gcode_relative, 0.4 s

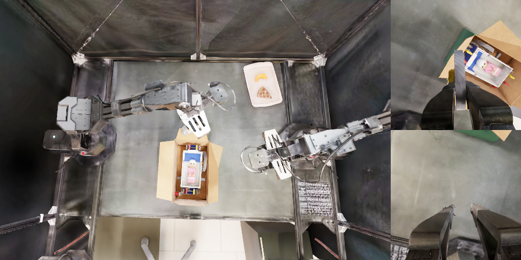R -77 -217 231, -10 31 -95, 96 28 -1, 19. L 27 16 298, -5 -10 -99, -85 -51 9, 9. Camera -144 -1 987, 21 1 -98, 2 -100 -1

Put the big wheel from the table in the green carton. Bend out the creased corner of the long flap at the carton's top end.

T1 G91 G1 X-0.1 Y0.0 Z-0.2 A0.0 B0.0 C0.0 S18.5
T2 G91 G1 X-30.7 Y10.5 Z-12.3 A5.2 B-0.7 C14.8 S0.0
